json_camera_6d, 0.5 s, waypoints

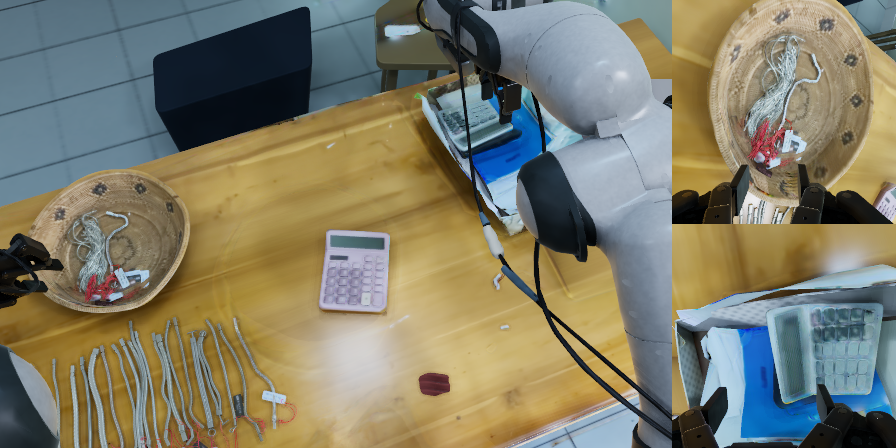R 297 -213 1170, 16 68 72, -23 -68 70, 78. L -460 83 1008, 43 11 90, 64 -74 -22, 45. Camera 1039, 0 -51 -86
{"right": {"position": [0.297, -0.213, 1.170], "rotation": [-0.959, 0.280, -0.046, -0.232, -0.679, 0.696], "gripper": 0.078}, "left": {"position": [-0.460, 0.083, 1.008], "rotation": [-0.639, -0.665, 0.388, 0.637, -0.739, -0.219], "gripper": 0.045}}

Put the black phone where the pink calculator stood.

{"right": {"position": [0.343, -0.228, 1.207], "rotation": [-0.939, 0.337, -0.063, -0.293, -0.693, 0.659], "gripper": 0.078}, "left": {"position": [-0.460, 0.083, 1.009], "rotation": [-0.639, -0.664, 0.388, 0.636, -0.740, -0.220], "gripper": 0.045}}
